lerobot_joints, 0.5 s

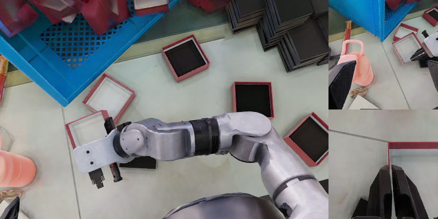R joints -68 -7 63 1 28 53 23, 216 158 69, 5 68 -73, 97 13 18, 2. L joints 35 63 101 -37 -58 85 -63, 163 281 265, 76 -30 -58, -35 -94 1, 82. Camera 111 34 714, 26 -6 -96, -23 -97 0
{"right_j1.pos": -67.6, "right_j2.pos": -7.4, "right_j3.pos": 63.3, "right_j4.pos": 1.2, "right_j5.pos": 27.7, "right_j6.pos": 53.0, "right_j7.pos": 22.7, "right_grip.pos": 3, "left_j1.pos": 35.1, "left_j2.pos": 63.4, "left_j3.pos": 100.7, "left_j4.pos": -37.0, "left_j5.pos": -57.8, "left_j6.pos": 84.9, "left_j7.pos": -63.1, "left_grip.pos": 100}

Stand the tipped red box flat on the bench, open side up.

{"right_j1.pos": -57.6, "right_j2.pos": 4.0, "right_j3.pos": 65.0, "right_j4.pos": 12.8, "right_j5.pos": 27.5, "right_j6.pos": 40.1, "right_j7.pos": 20.0, "right_grip.pos": 0, "left_j1.pos": 35.1, "left_j2.pos": 63.4, "left_j3.pos": 100.7, "left_j4.pos": -37.0, "left_j5.pos": -57.8, "left_j6.pos": 84.9, "left_j7.pos": -63.1, "left_grip.pos": 100}
